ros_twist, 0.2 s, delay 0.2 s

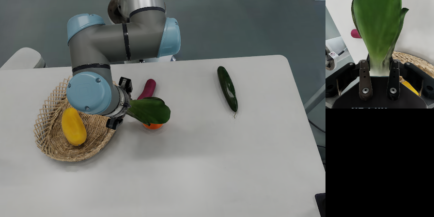R 477 208 133, -41 -5 -91, 91 8 -41, 38. Camera 789 446 869, -42 -17 -89, -40 92 2

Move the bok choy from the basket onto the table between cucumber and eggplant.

twist: {linear: {x: -0.202, y: 0.108, z: -0.104}, angular: {x: 0.00, y: 0.00, z: 0.00}}
gripper: {position: 0.000}
